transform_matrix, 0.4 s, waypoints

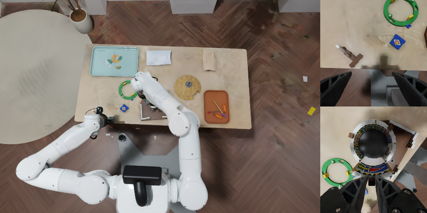R 486 56 171, -1 1 -100, -86 -50 0, 12. L 351 295 126, 31 1 -95, 3 -100 0, 75. Camera 112 -71 1398, 26 2 -97, 5 -100 -1
right matrix: 0.503 -0.864 -0.008 0.486 -0.864 -0.503 0.007 0.056 -0.010 0.004 -1.000 0.171; gripper: 0.012
left matrix: 0.950 0.030 0.312 0.351 0.029 -1.000 0.007 0.295 0.312 0.002 -0.950 0.126; gripper: 0.075

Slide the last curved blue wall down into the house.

right matrix: 0.502 -0.865 0.000 0.486 -0.865 -0.502 -0.001 0.056 0.000 0.001 -1.000 0.163; gripper: 0.000
left matrix: 0.950 0.030 0.311 0.351 0.029 -1.000 0.007 0.295 0.311 0.003 -0.950 0.126
